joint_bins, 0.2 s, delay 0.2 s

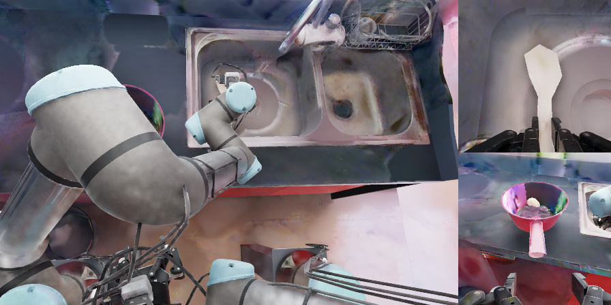R joints 170 -95 139 -156 -131 237, 116 102 309, 70 16 -70, 24 -97 1, 69. L joints 36 -43 100 -158 -75 -233, 556 -120 27, 31 0 -95, 1 -100 0, 19. Camera 155 4 987, 24 -13 -96, -4 -99 12

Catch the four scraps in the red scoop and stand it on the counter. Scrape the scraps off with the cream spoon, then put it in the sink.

128 128 128 128 128 128 203 128 128 128 128 128 128 145
